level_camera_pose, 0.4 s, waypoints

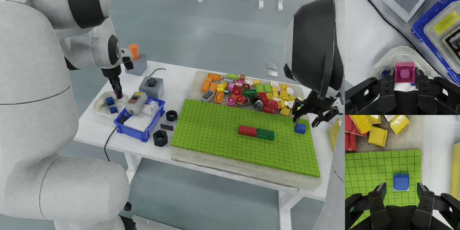R 492 618 533, 0 100 0, 95 0 -30, 54. L -240 646 722, 1 100 -1, 44 -1 -90, 30. Camera 679, 0 74 68, 100 0 0
R623654383500600500595500470054 L440662431501600499544499410030

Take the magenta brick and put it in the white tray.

R623654384500600500595500470054 L440662432499600500544500410000
